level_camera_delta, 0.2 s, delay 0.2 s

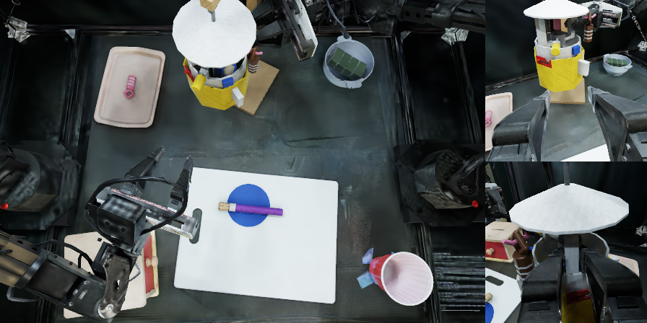R 5 452 336, -93 1 -36, -36 1 93, 13. L -103 464 120, 35 12 93, 94 -1 -35, 40. Camera 721, 1 97 24, 100 -1 0

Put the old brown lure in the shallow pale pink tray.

R503499491501522500487 L500500500500500500499
